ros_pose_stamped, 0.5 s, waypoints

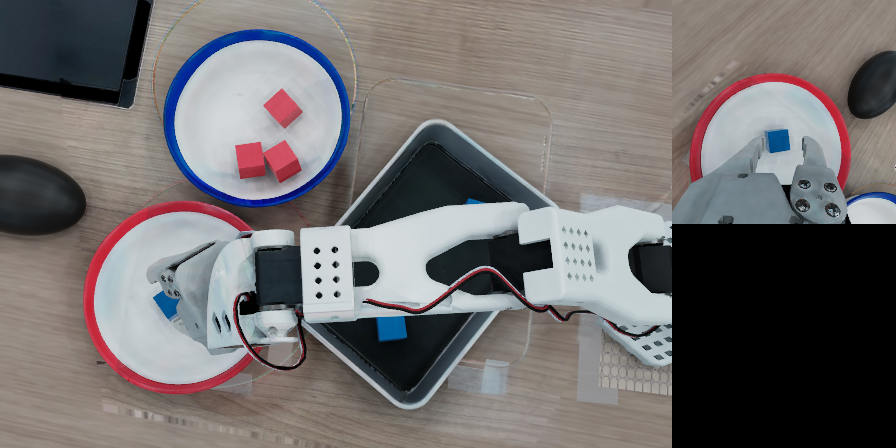R 341 77 52, 50 11 -86, 61 -74 26, 28. Camera 211 122 666, 4 -19 -98, -98 -19 0
pose: {position: {x: 0.3408, y: 0.0774, z: 0.0518}, orientation: {x: 0.895, y: 0.355, z: 0.265, w: 0.041}}
gripper: {position: 0.0278}

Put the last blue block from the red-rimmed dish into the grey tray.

pose: {position: {x: 0.3404, y: 0.0829, z: 0.0300}, orientation: {x: 0.895, y: 0.354, z: 0.268, w: 0.042}}
gripper: {position: 0.0270}
